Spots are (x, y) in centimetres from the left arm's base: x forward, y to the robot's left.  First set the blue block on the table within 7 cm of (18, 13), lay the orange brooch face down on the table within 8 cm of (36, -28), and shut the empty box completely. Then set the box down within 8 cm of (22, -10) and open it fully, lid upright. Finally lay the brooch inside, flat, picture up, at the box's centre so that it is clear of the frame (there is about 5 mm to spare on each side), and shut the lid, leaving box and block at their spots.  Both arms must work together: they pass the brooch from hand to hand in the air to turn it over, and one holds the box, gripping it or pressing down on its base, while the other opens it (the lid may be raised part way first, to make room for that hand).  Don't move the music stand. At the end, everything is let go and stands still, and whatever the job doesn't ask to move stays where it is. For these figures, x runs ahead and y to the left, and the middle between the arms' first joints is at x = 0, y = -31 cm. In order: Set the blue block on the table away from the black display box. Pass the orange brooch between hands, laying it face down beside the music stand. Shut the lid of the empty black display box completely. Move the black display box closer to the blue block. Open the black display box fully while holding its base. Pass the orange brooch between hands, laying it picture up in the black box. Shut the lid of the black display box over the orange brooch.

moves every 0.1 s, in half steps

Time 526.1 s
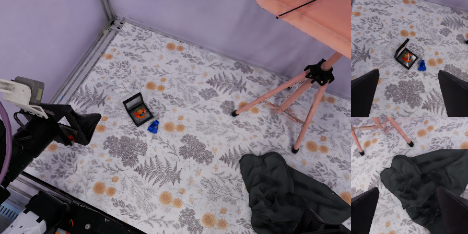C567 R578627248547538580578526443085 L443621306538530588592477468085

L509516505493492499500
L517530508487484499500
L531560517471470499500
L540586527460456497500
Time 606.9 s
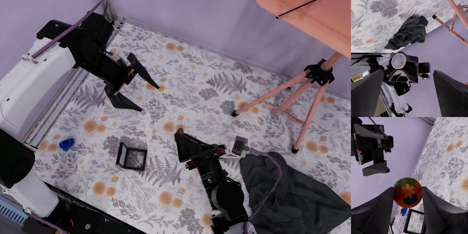C567 R502645300464494593548584524042 L478636323565576494562451561074

R422552474525424426490 L394524573580542529511
R423542476528422427490 L398522573574538527506
R425544477527422426490 L418518558559530523506
R428558474523424425490 L439508550551524518500
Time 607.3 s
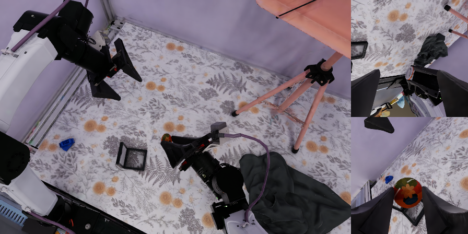C567 R492649298434500575559561553042 L464639331557582508575444535082

R432572472519426422490 L465500536537518510500
R437580468517426423490 L482496529528512505500
R440586467515426422490 L490496524519506503500
R441590462513426423490 L492498523514502503500
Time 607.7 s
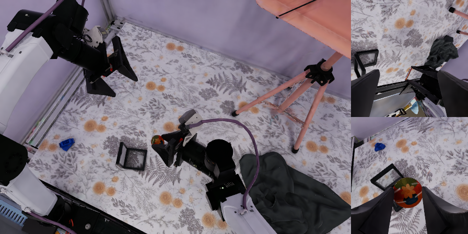C567 R483654299417518553556531577042 L462639332555582512579444525083

R438592457511426424490 L493498520513500501500
R442594451509426423490 L493498520512500502500
R448598448506430426490 L494498518512500502500
R452600449503434429490 L495500513507500501500
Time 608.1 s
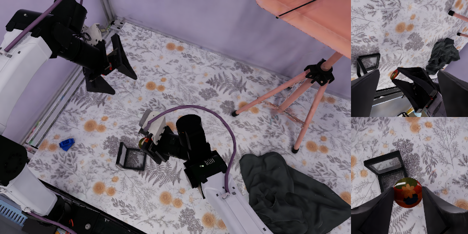C567 R472662298414542530535506593042 L461639334555582515579443522083

R453602450498448444490 L499500507
R452604457495462457490
R464592465492478471490
R471568478492488482490
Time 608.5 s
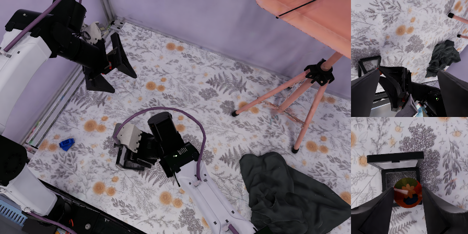C567 R464675293420558514517500599042 L461639335555582516579443521083

R486538487493494490490
R494512496496498495490
R497500497
R498500494
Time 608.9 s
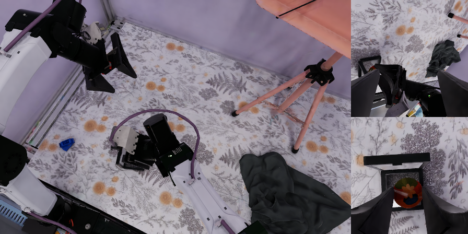C567 R463678293421560513516499599042 L461639335555582516579443521083

R499502492
R499502492
R499502492
R499504492
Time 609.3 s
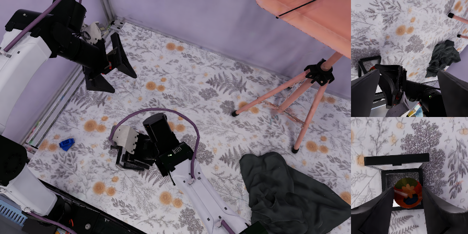C567 R463677293422561513516500599042 L461639335555582516579443521083

R499508492
R498506494
R498504494
R497498497
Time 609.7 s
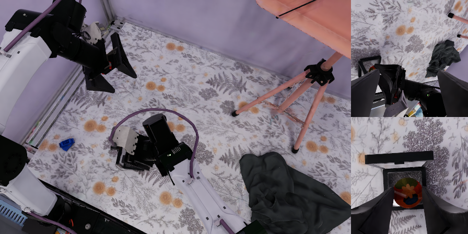C567 R463679292422562511516502599042 L461639335555582516579443521083

R497496499
R498496501
R498496501
R496502495501494502490
R492508491501488502490
R492516491501488502490
R494526492500492500490
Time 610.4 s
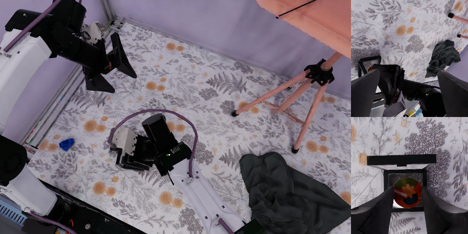C567 R462679292422561510513501599042 L461639335555582516579443521083

R497528493
R500528494
R498522494
R498518496
